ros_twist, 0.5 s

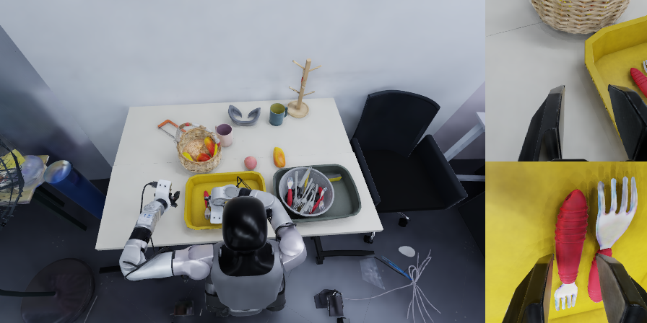R 278 126 23, 16 22 -96, -3 97 22, 30. L 306 276 122, 79 -23 -57, -28 -96 1, 32. Camera -191 19 1071, 55 -2 -83, -4 -100 0

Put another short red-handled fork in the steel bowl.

right_twist: {linear: {x: 0.001, y: 0.000, z: -0.002}, angular: {x: 0.00, y: -0.01, z: 0.00}}
right_gripper: {position: 0.000}
left_twist: {linear: {x: 0.000, y: 0.000, z: 0.000}, angular: {x: 0.00, y: 0.00, z: 0.00}}
left_gripper: {position: 0.033}
